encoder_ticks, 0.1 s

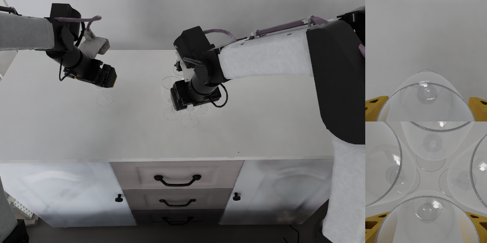R joints 33 113 76 -24 7 12, 407 -42 97, 47 16 -87, 33 -95 0, 57. L joints -3 120 86 -29 9 16, 496 227 96, 45 -17 -88, -36 -93 0, 73. Camera -80 -5 602, 63 -2 -78, -2 -100 1
2423,3339,2915,1775,2132,2181,57,2011,3412,3027,1719,2150,2226,73

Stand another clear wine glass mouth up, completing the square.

2422,3338,2913,1776,2130,2180,76,2011,3412,3027,1719,2150,2226,68
